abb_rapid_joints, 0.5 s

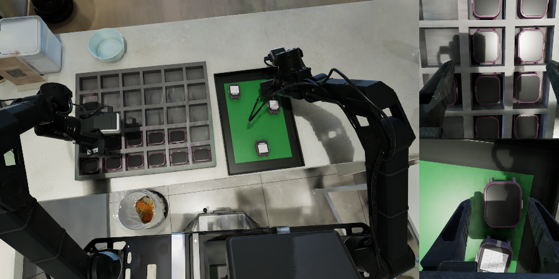R joints 20 138 -88 4 -7 5, 506 -170 41, 50 9 -86, 20 -98 1, 55. L joints 10 118 -69 39 -32 98, 328 302 113, 2 -51 -86, -100 -5 0, 88. Camera 134 56 799, 25 -1 -97, -6 -100 0
T_ROB_R: MoveAbsJ [19.6,137.6,-87.7,3.7,-6.9,5.4], vmax, fine, tool0;
T_ROB_R: g_MoveTo 54.7;
T_ROB_L: MoveAbsJ [9.7,117.8,-69.0,38.8,-31.8,98.1], vmax, fine, tool0;
T_ROB_L: g_MoveTo 88.3;

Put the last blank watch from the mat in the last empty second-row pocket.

T_ROB_R: MoveAbsJ [19.4,139.8,-86.6,0.6,-6.9,5.6], vmax, fine, tool0;
T_ROB_R: g_MoveTo 33.3;
T_ROB_L: g_MoveTo 90.3;
